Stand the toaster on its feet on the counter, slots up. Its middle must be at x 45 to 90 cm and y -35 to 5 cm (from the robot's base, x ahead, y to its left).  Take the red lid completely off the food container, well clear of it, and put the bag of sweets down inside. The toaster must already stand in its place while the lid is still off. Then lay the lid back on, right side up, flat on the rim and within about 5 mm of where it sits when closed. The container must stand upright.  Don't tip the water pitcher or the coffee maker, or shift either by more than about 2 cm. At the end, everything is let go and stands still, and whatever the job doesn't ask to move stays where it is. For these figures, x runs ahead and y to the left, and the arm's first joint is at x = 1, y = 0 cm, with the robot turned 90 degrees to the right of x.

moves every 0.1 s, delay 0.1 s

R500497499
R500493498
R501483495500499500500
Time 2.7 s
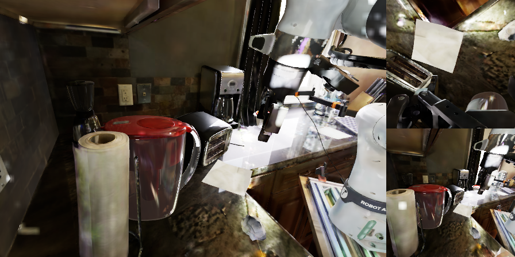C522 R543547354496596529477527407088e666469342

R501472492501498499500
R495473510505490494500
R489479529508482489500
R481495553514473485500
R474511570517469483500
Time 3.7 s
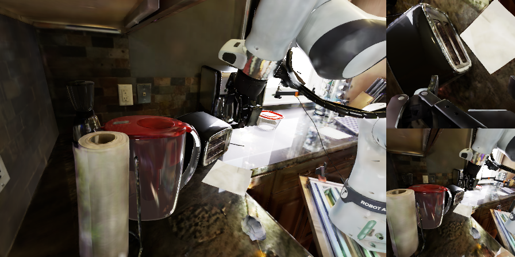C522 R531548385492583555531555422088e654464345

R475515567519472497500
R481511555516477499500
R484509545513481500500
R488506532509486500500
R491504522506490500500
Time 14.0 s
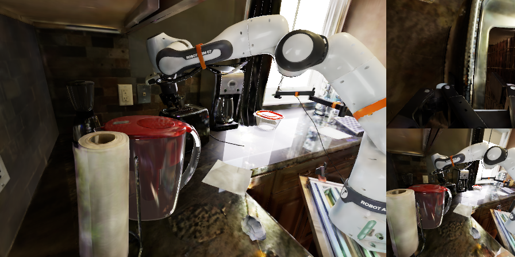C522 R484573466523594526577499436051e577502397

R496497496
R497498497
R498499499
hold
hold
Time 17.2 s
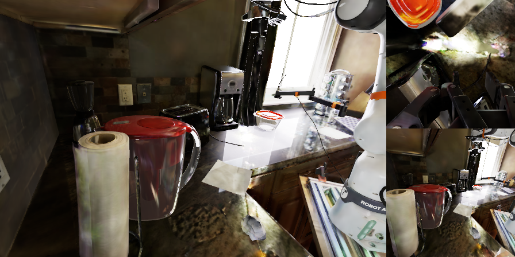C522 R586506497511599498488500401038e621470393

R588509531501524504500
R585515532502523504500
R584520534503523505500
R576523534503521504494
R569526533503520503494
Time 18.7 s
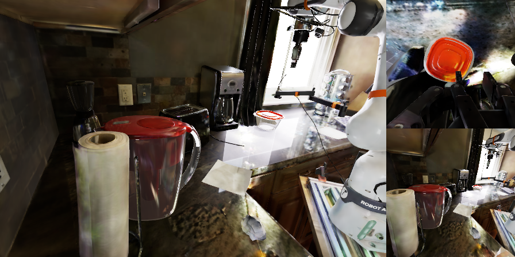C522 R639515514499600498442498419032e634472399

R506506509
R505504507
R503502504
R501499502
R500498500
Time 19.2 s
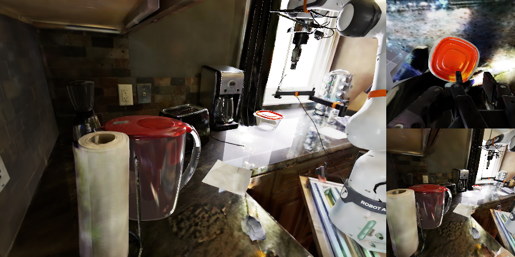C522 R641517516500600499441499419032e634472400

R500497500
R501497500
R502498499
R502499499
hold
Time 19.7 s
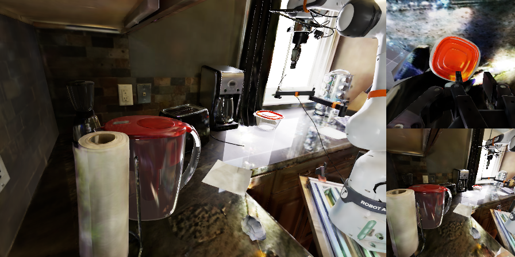C522 R641516516500600500441500419032e634472400

hold
hold
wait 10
R500503501e500501501
R501512504499501499500e501503505
R503526507497503497500e503506510
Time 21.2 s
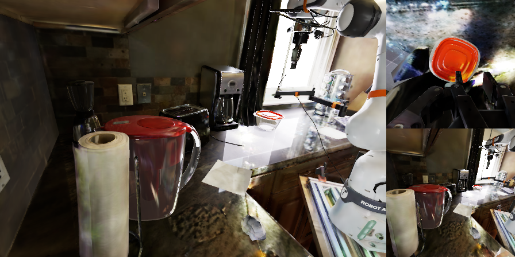C522 R641516516501600499441500419032e634473401

R505542512495505495500e505510517
R506558516494507494500e508514522
R507570520494509494500e511518526
R507578523495509494500e516521528
R506582523497509495500e520522527
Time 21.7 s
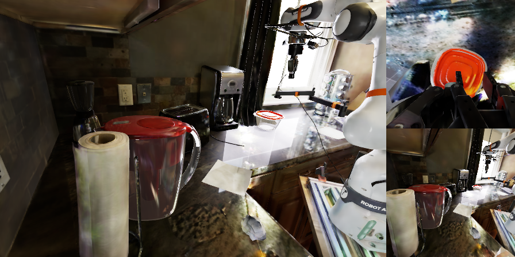C522 R644533519507599490435497424032e637477407

R503581522498509497500e525523525
R499576521500509499500e530523522
R495568520502509500500e533522518
R492557520505509502500e536521513
R488545520507509504500e537519508
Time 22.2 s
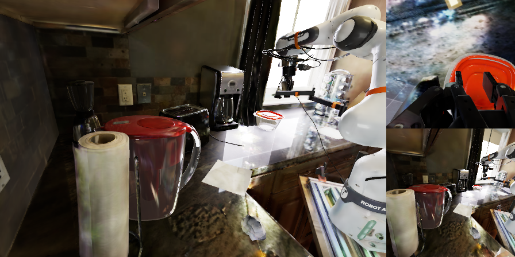C522 R648560527510598485426497433032e648487417

R485532520509509506500e537516504
R484520520510508507500e535514500
R482511519511507507500e532511497
R482505517510506507500e527509496
R480502514509504505500e520506496
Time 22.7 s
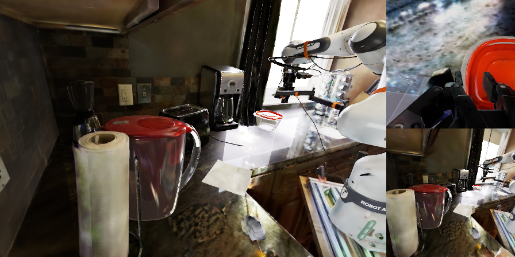C522 R650568534501600494417497444032e662494419

R479503509507501503500e512503496
R477505505504499501500e504500498
R475508501503497500500
R475509500502496499500
R476508499502496499500
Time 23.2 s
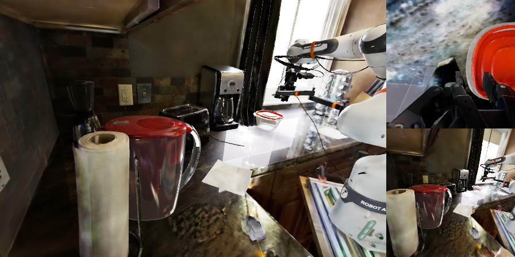C522 R650567537496600500414496449032e668496418

R478508498501496498500
R481507497501497498500
R488505497500498498500
R495502497
R501499498
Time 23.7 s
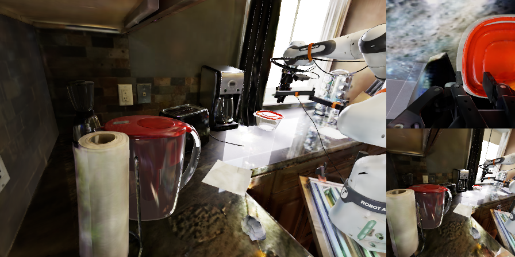C522 R644569537495600501416497446032e667496418

R504497499
R505497499
R504498499
hold
hold
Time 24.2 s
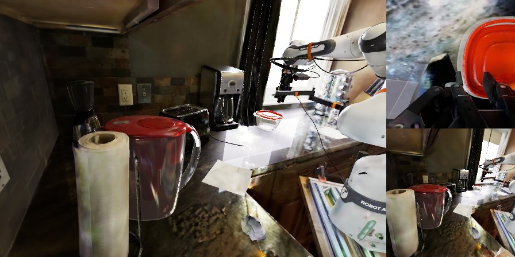C522 R645569537497600502416499446032e667495417

R498501500
R497501500
R497501500
R498500500
hold
hold
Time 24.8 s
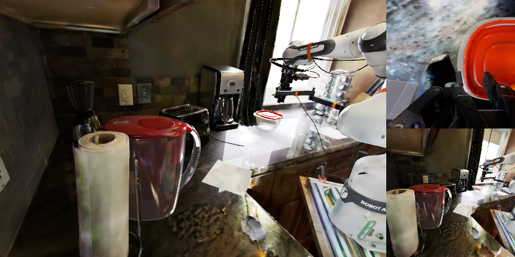C522 R645569537498600501416499446032e666495417

hold
R499504501
R498509501
R497522503
R495535505
R493544506
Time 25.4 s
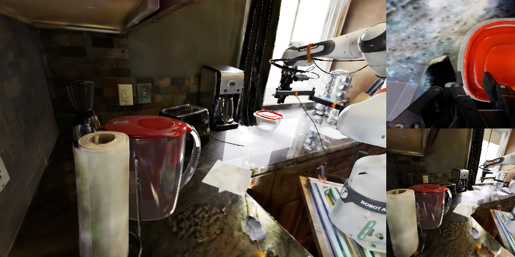C522 R645571537498600501416499446032e667496418

R493550507
R495543507
R497535506
R498523506
R499514505
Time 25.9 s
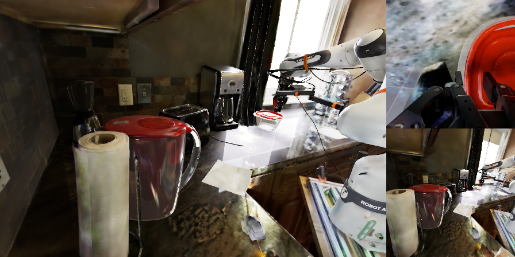C522 R643585537496600500416496446032e668500420

R500508505
R500505505
R500505505
R500505505
R498505504
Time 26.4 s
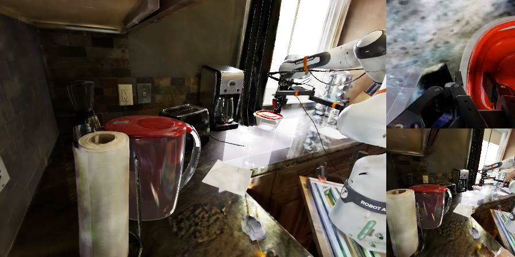C522 R644587538497600500416497446032e668500421

R497504503
R497502502
hold
hold
hold
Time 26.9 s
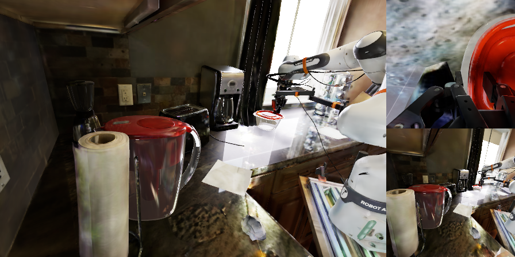C522 R643588539498600501416499446032e668501421

hold
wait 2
R501500500500500500468
R501500500500500500468
R501500500500500500471
R501500499500500500482
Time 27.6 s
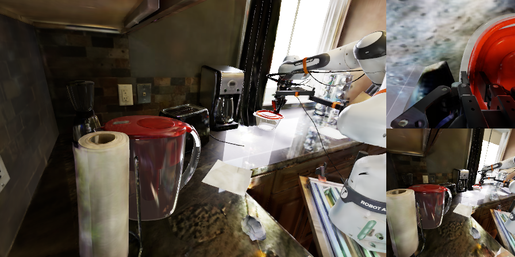C522 R643588539497600501416498446014e669501421

R501500499500500500490
R501500499500500500490
R500500499500500500490
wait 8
R500497499
R501494499
R501486499
R501478499
R503468497
R506460494
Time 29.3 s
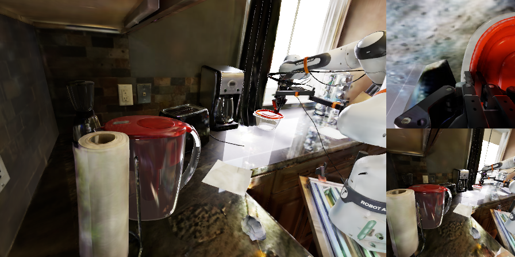C522 R643587539496600502415498447010e669501420

R520458482
R532458472497499498490
R549466458497498498490
R561475446497498498490
R568488438497497497490
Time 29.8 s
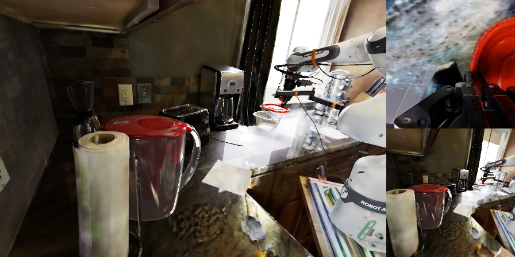C522 R652575535496600503415498448010e673496414

R571497436497497497490
R567510439498497497490
R563520443498497498490
R551536452498498498490
R541547461498498498490
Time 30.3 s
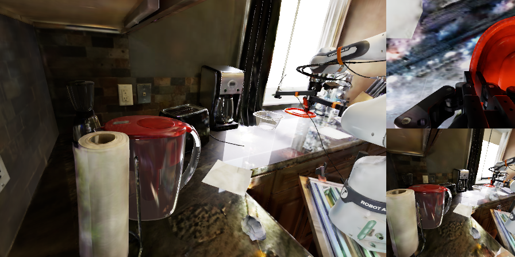C522 R680578516498600501415498448010e682488398

R527552474499497498490
R517553484499497497490
R508546493500497497490
R504540498500497498490
R502532501
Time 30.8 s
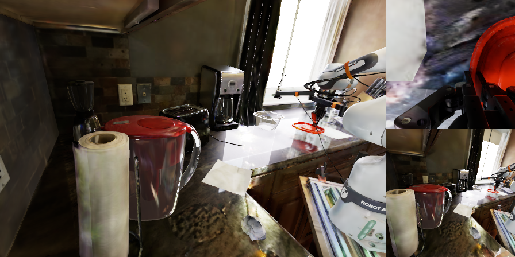C522 R689597506498600500415498447010e687490394

R502526503
R502520504
R503516504
R503511504
R503508504
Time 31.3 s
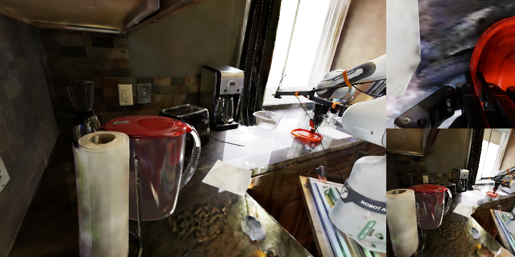C522 R689607506498600500416498446010e690494396

R503504504
R504501503
R504500503
R504500503
R504499503
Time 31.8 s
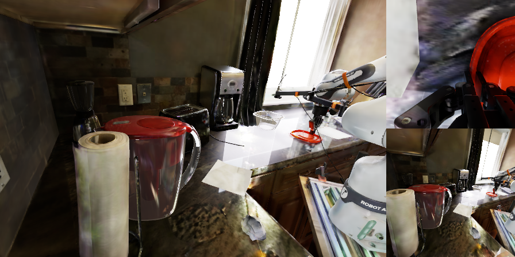C522 R689609506498600500416498446010e690495397

R504498503
R503498502
R503498501
R503498499
R502498499
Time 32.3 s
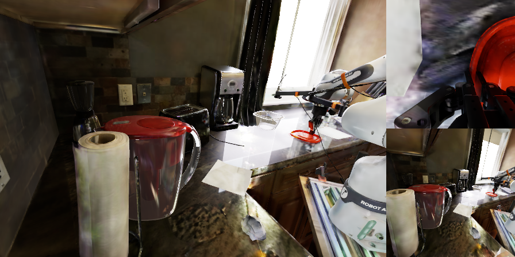C522 R689609507499600500416499446010e689495398

R501498499
R500498499
hold
hold
R499500498
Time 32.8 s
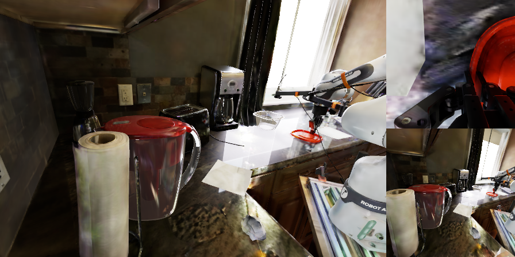C522 R690608507500600500416500446010e689494398

R499501498
R499501498
R499501498
R499501498
R499501498
R499501498
R499500498
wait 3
R500500499500500500518
R500500499500500500518
R500500499500500500518
R500499499500500500509
hold
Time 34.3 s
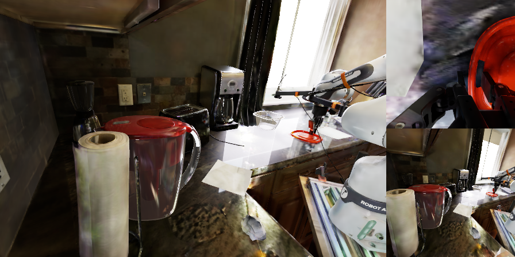C522 R690608507500600500416500446028e689494397

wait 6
R499496501
R499492501
R499480500
R499470500
R497445499499493500500
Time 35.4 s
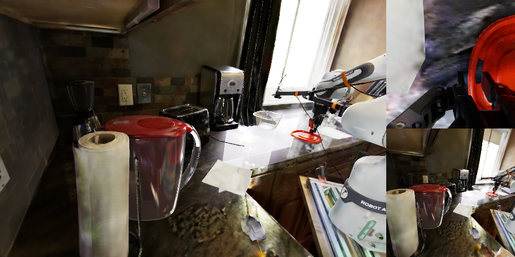C522 R690606507500600500416500446028e688493396

R496425499499487500500
R491410500499481500500
R488403501499479500500
R481403503499477500505
R475406504499477500505
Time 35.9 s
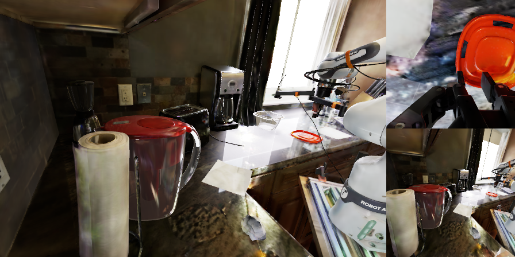C522 R685578507500600500425500434029e683484390

R468410505500477501505
R464412505500477501500
R459415505500477502500e474486503
R456417505500477502500e474489507
R450420505500477502500
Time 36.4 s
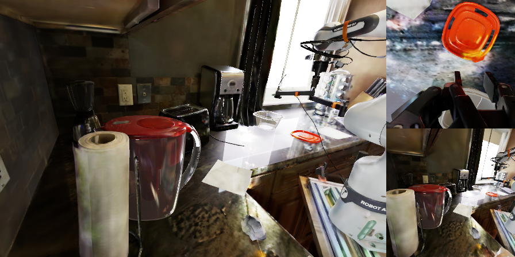C522 R670547508501600500446500416034e673477389

R445422506500477501500
R439426505500477502505
R436429504500478502505
R433434502500478503505
R431438500500478503500
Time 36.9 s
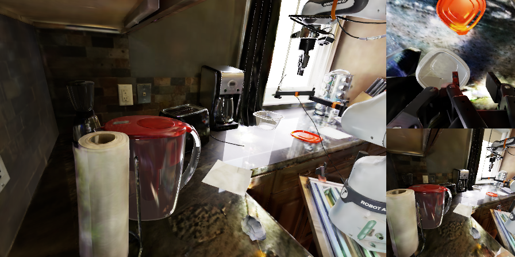C522 R645521508503600499471500404040e663474393

R428444498500477504500
R427449497500477503500
R427457495500478503500
R427463494500478503500
R427471491500478502506
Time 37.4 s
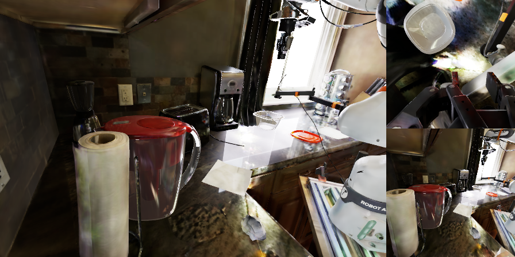C522 R613503504502600500498500400040e650474400

R427478489500478502506
R426486484499478503506
R426493481499478503500
R429501475498478503500
R431507471498478503500
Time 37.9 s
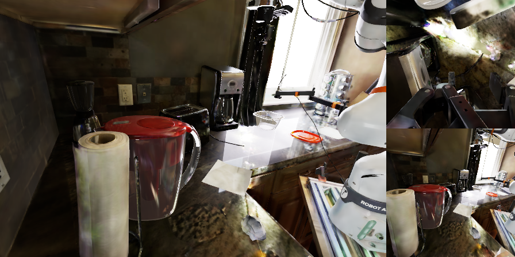C522 R580496494503600501525500403049e638475404

R436514463498478503500
R438520457498478503500
R443527451499478503505
R448531447500478503505
R459535442500478502505
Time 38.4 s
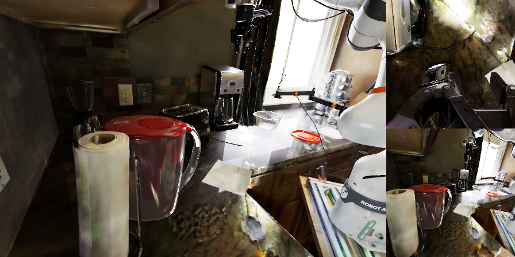C522 R553501474502600499550498414052e634473401

R467538438501479502500
R475541435501479502500
R480542433501479503500
R485541431500478503500
R488539429499478505500e540510510
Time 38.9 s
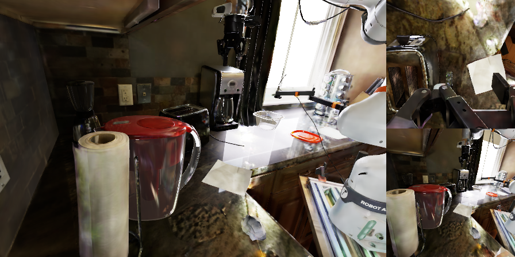C522 R540516446505600500571497430054e641470394

R493536427499478506506e543515517
R496533427499478508506
R500531426498479509505
R503530425498479509500
R507529425498480509500
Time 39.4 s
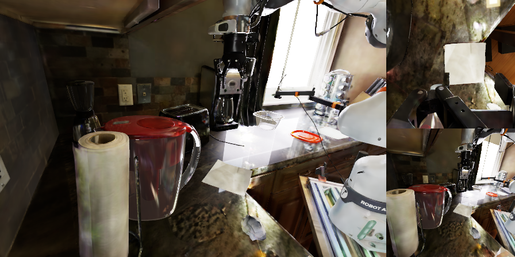C522 R538534414508600501588493453061e650471395

R508528425499480509500
R510527425499480509500
R511526424499480509500
R512525423498480509505
R512524422498480508505e510521526
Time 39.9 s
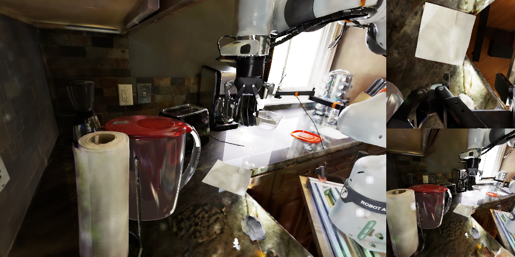C522 R545549383508600501597493478062e658475399

R513522421498479508505e503519527
R513521420497479508500
R514520419497479508500
R514519419497480508500
R515519417496480507500
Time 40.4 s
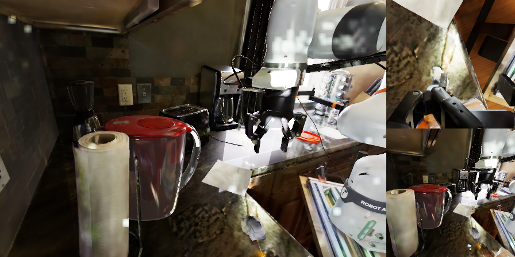C522 R554564353507600503600493506068e656478404

R515518416496480507500
R516518415496480506505
R516518414496481505505e453487490
R513515419496483504505e451483483
R510513424497484503500
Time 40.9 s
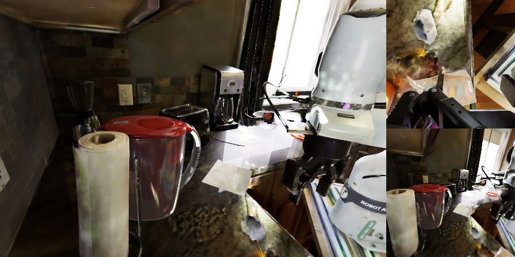C522 R566576324503600503595496532073e645476405

R504508435497487503500
R499505444496490502500
R494500457496493502500
R490495466496495503500
R485489474496498503500
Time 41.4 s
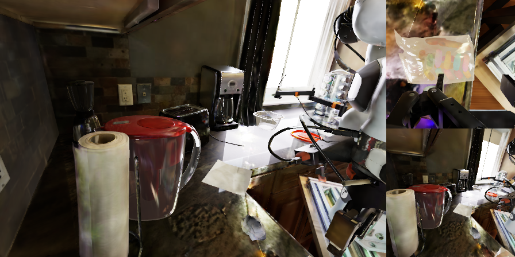C522 R574584307503600504588496547074e633471396

R483485479495499503500
R482482481495500503500e492501500
R483482482494500503500
R483482482495500503500
R483482483495500503500
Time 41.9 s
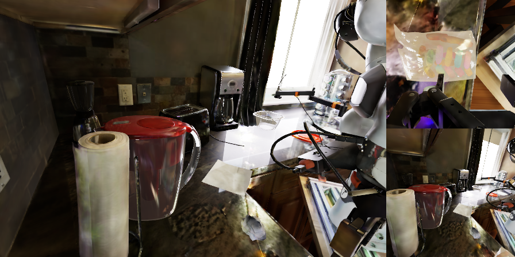C522 R574585305503600504587496548074e631469394

R485484486496500503500
R490489491497500502500
R495495496
hold
hold
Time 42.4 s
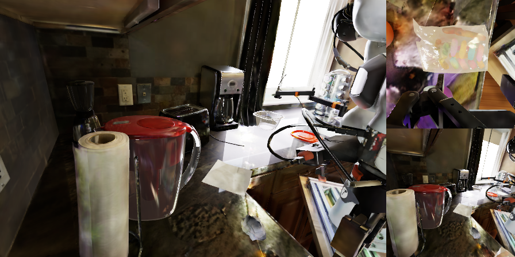C522 R569581300500600500588500548074e629470394

R502501501
R502501501
R502501501
R501501501
R501501502
R501501501
R502501501
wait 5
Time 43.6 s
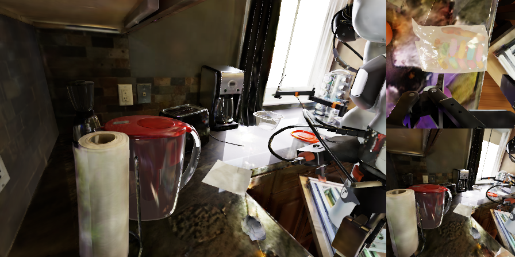C522 R570581301500600500587500549074e629470395

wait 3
R498505501
R498509501
R496522503
R494534504501502500500
R492547505
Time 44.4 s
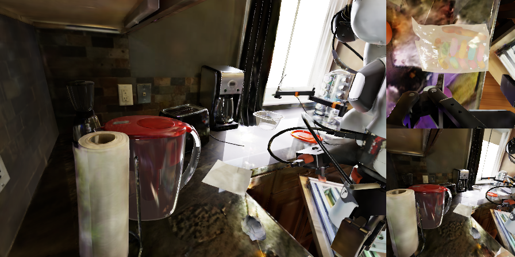C522 R570583301500600499588501548074e629470394

R490557506502503500500
R489557506503502500500
R489554506504501500500
R491543504504500500500
R492534502504499500500
